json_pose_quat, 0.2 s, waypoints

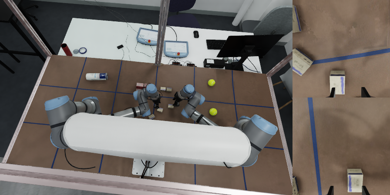R 521 -190 73, 1 25 -97, -100 0 -1, 56. L 480 -49 73, -3 -27 -96, 98 -18 2, 51. Camera -162 29 1573, 43 3 -90, 9 -100 1
{"right": {"position": [0.521, -0.190, 0.073], "rotation": [0.091, -0.701, 0.702, 0.086], "gripper": 0.056}, "left": {"position": [0.480, -0.049, 0.073], "rotation": [0.095, 0.761, 0.634, -0.101], "gripper": 0.051}}

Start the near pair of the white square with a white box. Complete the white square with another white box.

{"right": {"position": [0.501, -0.192, 0.073], "rotation": [0.090, -0.701, 0.702, 0.085]}, "left": {"position": [0.459, -0.043, 0.072], "rotation": [0.090, 0.765, 0.629, -0.108], "gripper": 0.052}}
